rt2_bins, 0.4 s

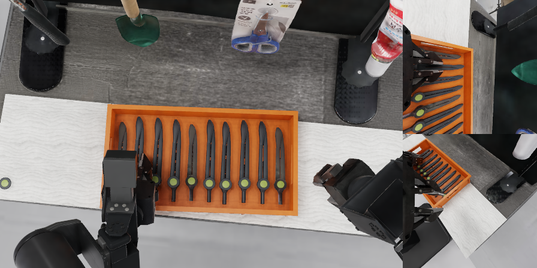R 406 -209 125, 17 19 -97, -65 -72 -25, 31. L 429 102 27, 71 4 -70, 5 -100 0, 13. Camera 298 -21 950, 21 2 -98, 9 -100 0

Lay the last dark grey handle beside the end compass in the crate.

0 128 128 128 128 128 128 181 128 128 129 127 128 127 189
